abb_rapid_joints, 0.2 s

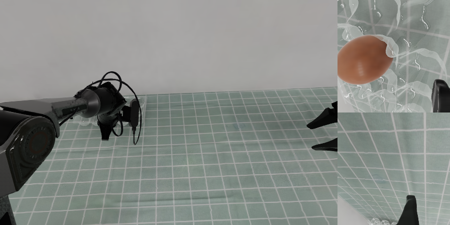R joints -25 104 -64 40 66 47, 337 -331 107, 22 55 -81, -98 15 -17, 61. L joints -13 118 -77 40 41 44, 456 271 43, 39 33 -86, -92 3 -40, 5. Camera 7 46 581, 67 3 -74, 0 -100 -4
T_ROB_R: MoveAbsJ [-25.3,104.2,-64.4,40.5,65.6,47.0], vmax, fine, tool0;
T_ROB_R: g_MoveTo 60.8;
T_ROB_L: MoveAbsJ [-12.7,118.1,-76.6,40.4,41.4,44.2], vmax, fine, tool0;
T_ROB_L: g_MoveTo 4.9;

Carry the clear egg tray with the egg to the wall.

T_ROB_R: g_MoveTo 60.9;
T_ROB_L: MoveAbsJ [-11.8,119.4,-75.5,41.2,40.0,43.4], vmax, fine, tool0;
T_ROB_L: g_MoveTo 3.3;
